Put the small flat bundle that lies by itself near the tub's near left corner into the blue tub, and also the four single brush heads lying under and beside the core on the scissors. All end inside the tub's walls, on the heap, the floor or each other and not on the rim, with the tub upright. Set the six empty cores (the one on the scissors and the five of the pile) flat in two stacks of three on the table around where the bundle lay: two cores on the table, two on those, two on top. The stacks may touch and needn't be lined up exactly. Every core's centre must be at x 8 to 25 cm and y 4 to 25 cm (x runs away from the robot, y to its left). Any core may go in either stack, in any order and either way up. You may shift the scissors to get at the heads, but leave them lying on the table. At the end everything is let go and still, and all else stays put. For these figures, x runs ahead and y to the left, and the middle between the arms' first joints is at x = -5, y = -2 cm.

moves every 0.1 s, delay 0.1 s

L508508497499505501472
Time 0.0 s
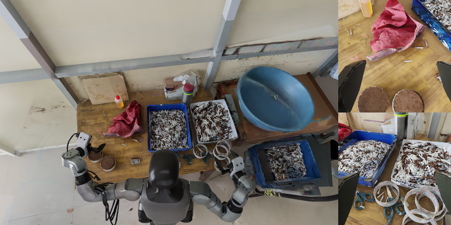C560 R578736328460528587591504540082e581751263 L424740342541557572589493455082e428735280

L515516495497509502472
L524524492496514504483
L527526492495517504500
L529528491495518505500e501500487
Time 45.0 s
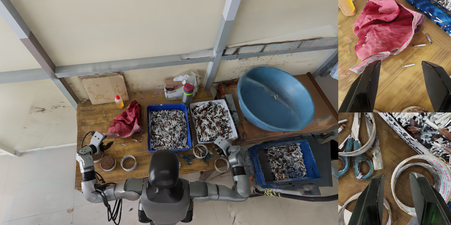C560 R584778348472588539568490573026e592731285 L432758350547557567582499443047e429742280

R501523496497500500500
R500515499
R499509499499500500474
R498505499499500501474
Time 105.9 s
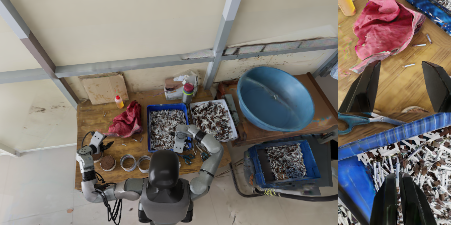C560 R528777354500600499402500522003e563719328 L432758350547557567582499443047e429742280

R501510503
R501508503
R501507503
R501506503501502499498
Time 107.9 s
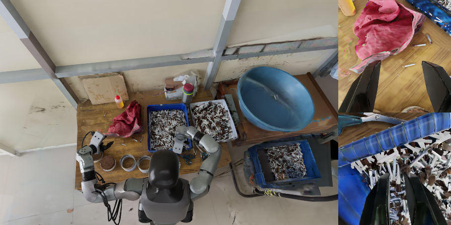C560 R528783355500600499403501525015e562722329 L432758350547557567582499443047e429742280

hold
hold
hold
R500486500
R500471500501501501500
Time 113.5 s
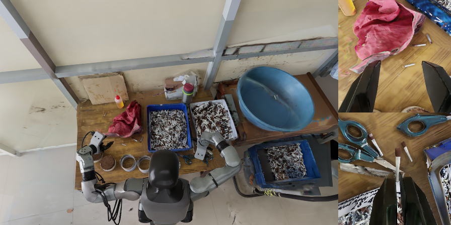C560 R556778347495600502405495532003e582716312 L432758350547557567582499443047e429742280

R499497501
R499497501
R499497501
R500498501
hold
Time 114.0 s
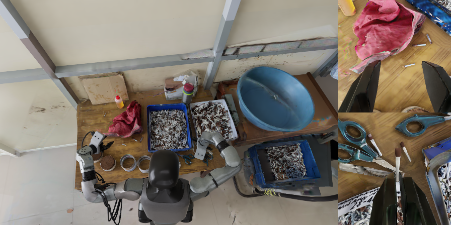C560 R556777347494600502405494532003e582716311 L432758350547557567582499443047e429742280

hold
hold
R495488502499500500498
R491477504
R480479510498499500498
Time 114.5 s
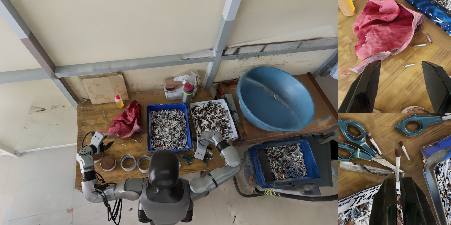C560 R555775347495600502405494531003e581716312 L432758350547557567582499443047e429742280

R472489513
R465498516
R467499517499501500498
R466501518
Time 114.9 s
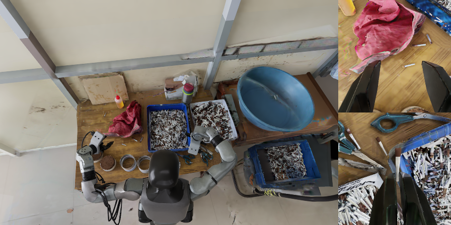C560 R545771351495600500404495528003e576715318 L432758350547557567582499443047e429742280

R467501519499501499498
R479500514
R485506512
R488511510500502500498
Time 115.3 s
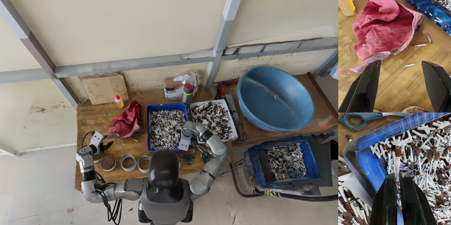C560 R535772356496600498404496528003e567717325 L432758350547557567582499443047e429742280

R484514510
R493515508500501499498
R498515505
R502514503
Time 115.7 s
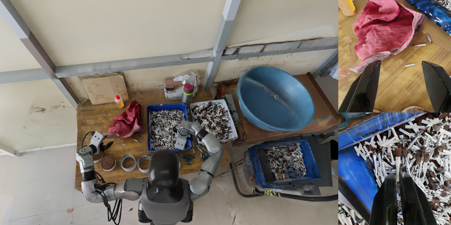C560 R530776358495600497404496529003e563719328 L432758350547557567582499443047e429742280

R502512502
R502510502
R502509501500499498498e495500502
R501509501e495500502
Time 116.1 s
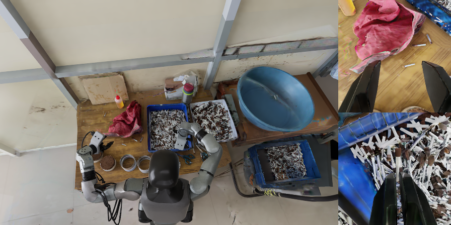C560 R530779359495600497404496529003e563721328 L432758350547557567582499443047e429742280

R502509501
R501508501
R502506501
R502504500
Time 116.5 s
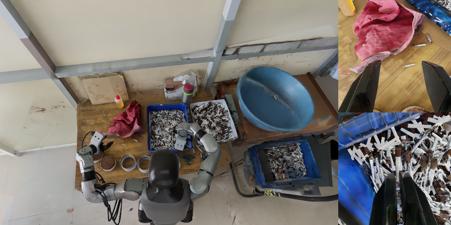C560 R530782359495600497404496528003e562721329 L432758350547557567582499443047e429742280

R501502500
R502502500
R502502500
R502502500
R501502500
hold
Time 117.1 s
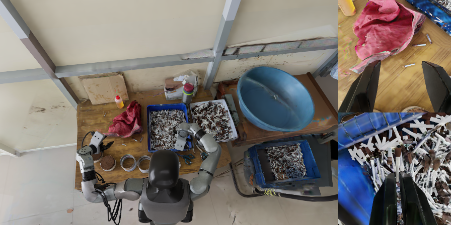C560 R530782359496600497404497528003e562722329 L432758350547557567582499443047e429742280

hold
hold
hold
R500500500499500500514
R500500500500500500514
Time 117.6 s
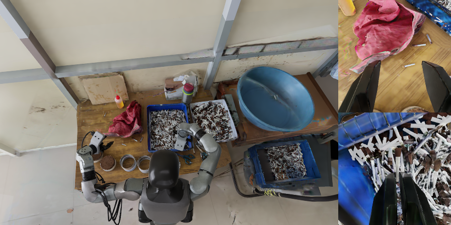C560 R530782359496600497404497528004e561722329 L432758350547557567582499443047e429742280

R500500501500501500510
hold
hold
hold
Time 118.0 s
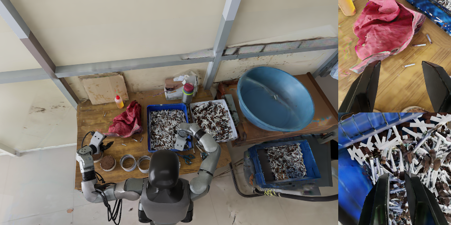C560 R530782359497600497404497528015e561722329 L432758350547557567582499443047e429742280

hold
R501485499500498500500
R501469499500497500500
R509467490500495499500
R516474481501494500500
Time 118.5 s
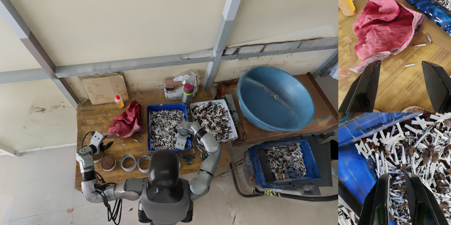C560 R531777359498600498404498527015e563719328 L432758350547557567582499443047e429742280

R523487473501494500500
R523495471501493500500
R524499471501493499500
R526501471501493498500
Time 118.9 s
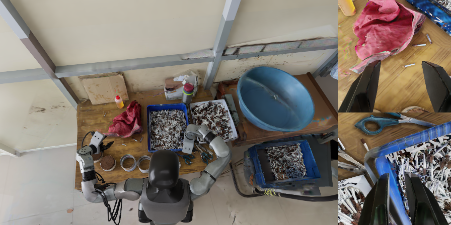C560 R540772351498600498403498523015e572714321 L432758350547557567582499443047e429742280

R526501471501493498500
R527502471500493498500
R527504471500494499500
R527506470500494499500
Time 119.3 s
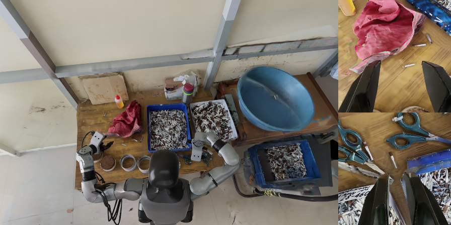C560 R550771341499600500402499518015e581712312 L432758350547557567582499443047e429742280

R520518477500495499500
R513529483500495498500
R507538492500496498500
R504539497
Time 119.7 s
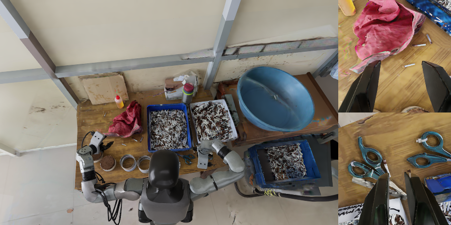C560 R557778334500600499401500513015e585713305 L432758350547557567582499443047e429742280

R502538501
R502535501
R505523501
R509511502
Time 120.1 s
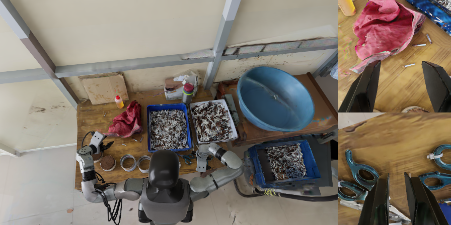C560 R557790333500600499401500512015e584718308 L432758350547557567582499443047e429742280

R513504501
R517503499e504503493
R518502499e504503492
R515500502
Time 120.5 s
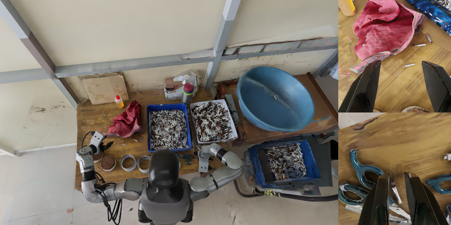C560 R561792333500600499401500512015e585719308 L432758350547557567582499443047e429742280

R507489507
R502482508
R495479514
R490481519
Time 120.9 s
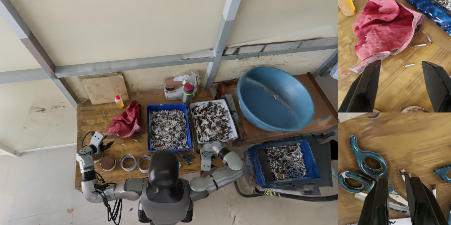C560 R563788336501600500401501511015e585718307 L432758350547557567582499443047e429742280

R493489514
R497495506
hold
hold
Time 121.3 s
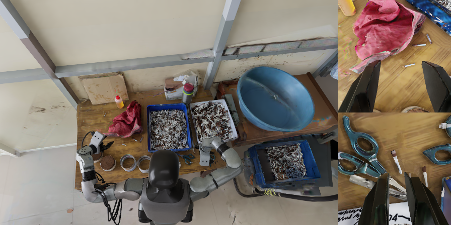C560 R561785340501600500401501512015e583718310 L432758350547557567582499443047e429742280

hold
R499504500500496501500
R499509500500491501500
R501514500500488500500
R502514500500488499500
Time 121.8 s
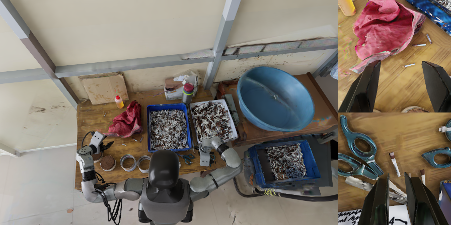C560 R561786340500600499400500506015e583718310 L432758350547557567582499443047e429742280

R502513500501492499500
R502513500501496499500
R501512500
R500511501
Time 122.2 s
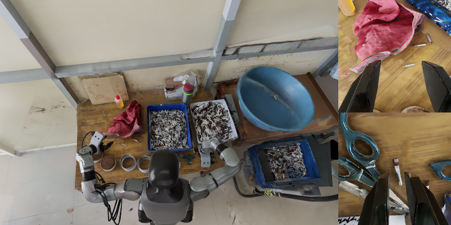C560 R561791340500600499400500498015e583721312 L432758350547557567582499443047e429742280

R500507501500499499485
R501504500500499499485
R501502500500499499495
R501502499
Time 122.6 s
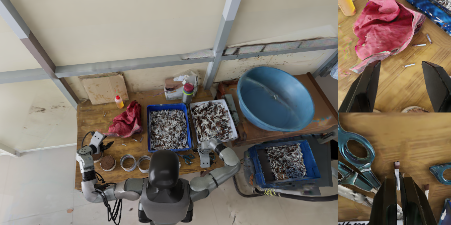C560 R561793340500600499400500497003e582721312 L432758350547557567582499443047e429742280

R502502499
R502502499
R502490500
R502477500
R500460498
R498451496
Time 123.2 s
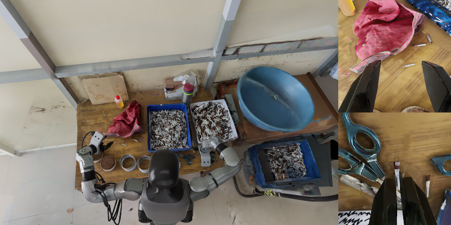C560 R562788341502600501400502497003e583719311 L432758350547557567582499443047e429742280

R498466495
R498485494
R500499496
hold
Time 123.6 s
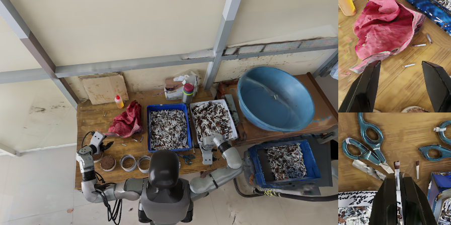C560 R561777340501600500400501496003e583715309 L432758350547557567582499443047e429742280

hold
hold
hold
R495489502
R491479505
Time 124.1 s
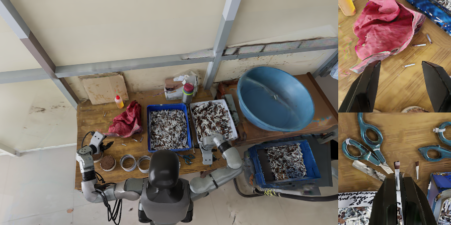C560 R561777340501600500400501497003e583714310 L432758350547557567582499443047e429742280

R481481511
R473490514499501501498
R469498517
R470499519
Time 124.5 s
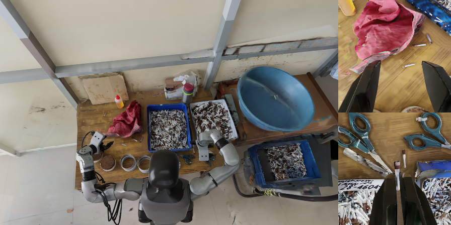C560 R554771344501600500400501496003e579713314 L432758350547557567582499443047e429742280

R469500520
R469500521
R469500522
R470501522
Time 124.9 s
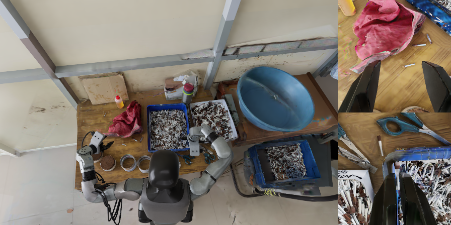C560 R543772350501600499400501496003e572714322 L432758350547557567582499443047e429742280

R481500515
R486506512501503500498
R489510511
R486513511
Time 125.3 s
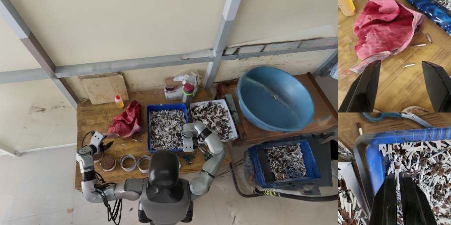C560 R535774355501600499400501498003e565716326 L432758350547557567582499443047e429742280

R493513509
R497512505
R500511503
R499509503
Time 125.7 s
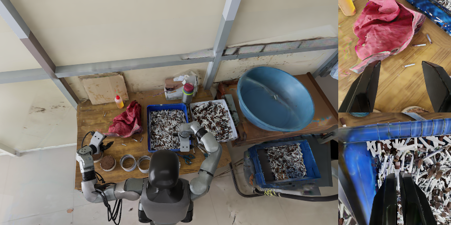C560 R533779356501600499400501499003e562719329 L432758350547557567582499443047e429742280

R498507502
R499506503e500508501
R499505502e500508501
R497504503
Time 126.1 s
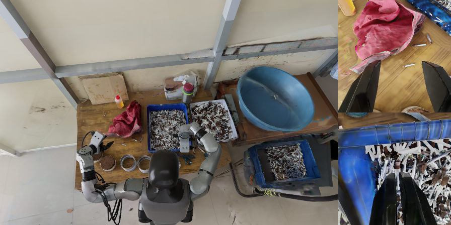C560 R533782356501600498400501500003e562721329 L432758350547557567582499443047e429742280

R497502504
R497501503
R498500502
R498499502
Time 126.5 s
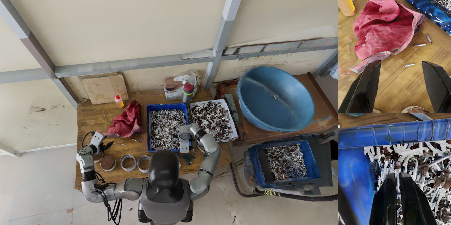C560 R533783357501600499400501499003e562723329 L432758350547557567582499443047e429742280

R497499502
R497498502
R498498502
R499498502
R499499501
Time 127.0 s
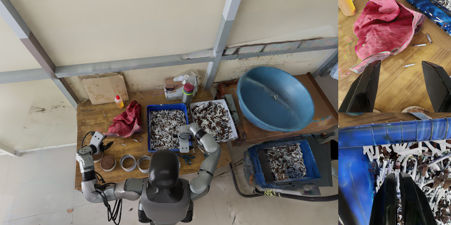C560 R533783357501600499400501499003e562723329 L432758350547557567582499443047e429742280

hold
hold
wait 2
R500500500500500500514
R500500500500500500514
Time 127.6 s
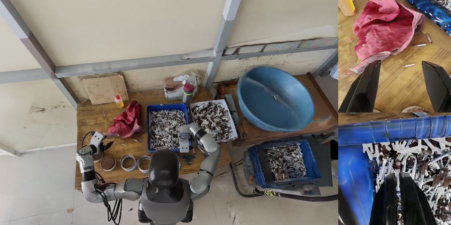C560 R533783357501600500400501499004e561723329 L432758350547557567582499443047e429742280

R500500500500500500511
hold
hold
hold
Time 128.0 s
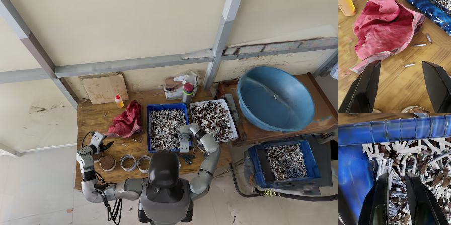C560 R533783357501600500400501499016e562722329 L432758350547557567582499443047e429742280

hold
R500485501505497500500
R500471501509495500500
R507468493513492501500
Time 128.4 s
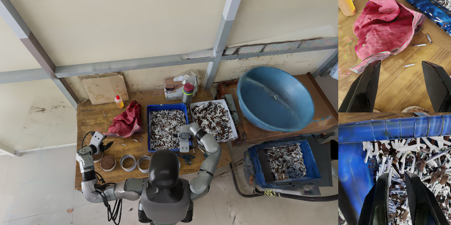C560 R533780358501600503400501497016e563721328 L432758350547557567582499443047e429742280

R513475484514491501500
R520487476514490501500
R520496472514490501500
R522501471513490502500
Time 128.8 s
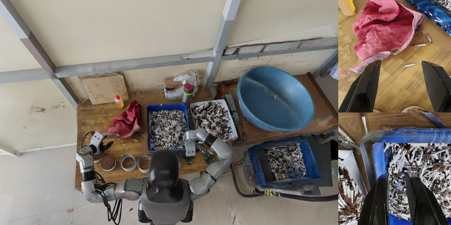C560 R539772353498598520401501489016e575715319 L432758350547557567582499443047e429742280

R522502472513490502500
R522502473513490502500
R522503473512490502500
R513503482508492501500
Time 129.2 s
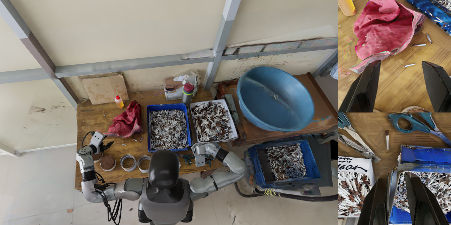C560 R549772344493594534402500481016e585713304 L432758350547557567582499443047e429742280

R507512491505494500500
R503521498504495501500
R508523499503498500500
R505520501
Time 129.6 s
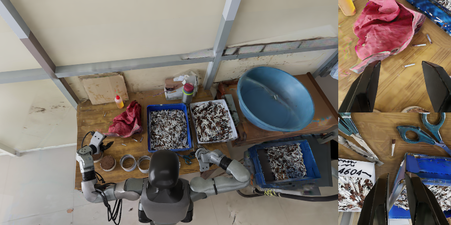C560 R552775341489590541403500474016e588713296 L432758350547557567582499443047e429742280

R503517503
R501516502
R503514502
R503512500
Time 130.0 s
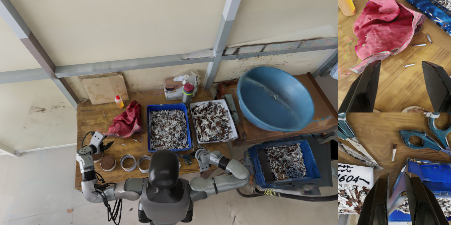C560 R551780342488589543404500472016e588715298 L432758350547557567582499443047e429742280

R503512499
R503511499
R503511499
R503511499
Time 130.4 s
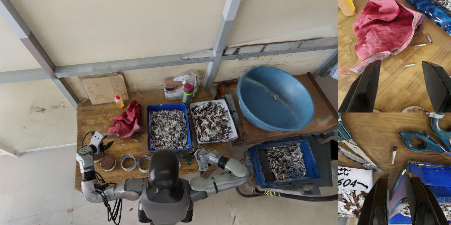C560 R551782344488589543404500472016e588716300 L432758350547557567582499443047e429742280

R503509498
R503507497e502507499
R503506496e502506498
R501502499
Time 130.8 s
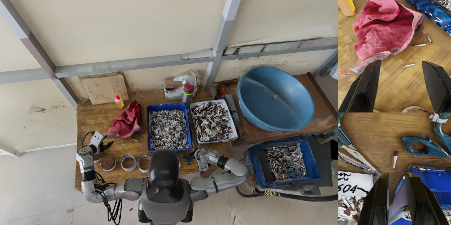C560 R552784343488590542404500473016e588717300 L432758350547557567582499443047e429742280

hold
R502502498
R502504497
R502503498
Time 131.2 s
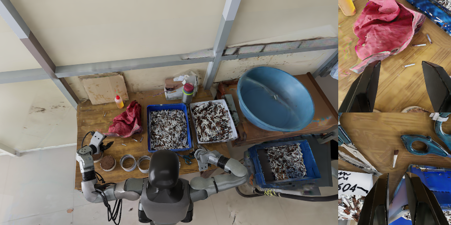C560 R552784344488590542404500473016e588718300 L432758350547557567582499443047e429742280

R501502499
hold
hold
hold
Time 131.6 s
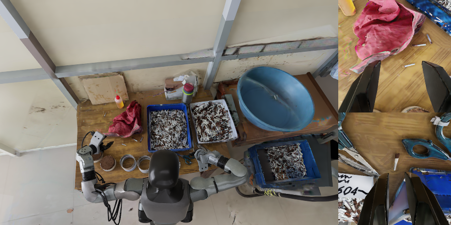C560 R552784343489590542404500473016e588718300 L432758350547557567582499443047e429742280

hold
R499508504
R498517509
R498519510
R501517508
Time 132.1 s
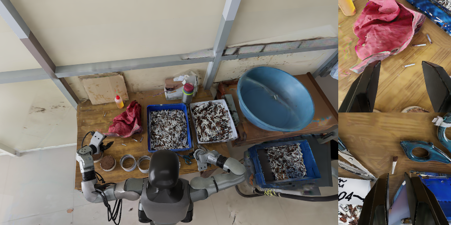C560 R551788345488590541404500472016e587721302 L432758350547557567582499443047e429742280

R502513506
R501512505
R501507503500500500484
R501504501500500500484
